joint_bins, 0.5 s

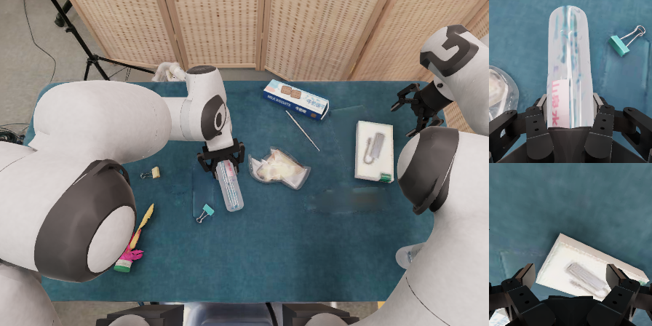R joints -19 45 -13 -84 24 111 -14, 593 -524 82, -11 32 -94, -95 -30 0, 85. L joints -16 33 -6 -114 -15 124 109, 455 9 36, -42 -12 -90, -26 96 0, 49. Camera 151 -47 873, 37 0 -93, -1 -100 0

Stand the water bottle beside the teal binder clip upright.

128 128 128 128 128 128 128 254 105 88 141 118 175 149 66 29
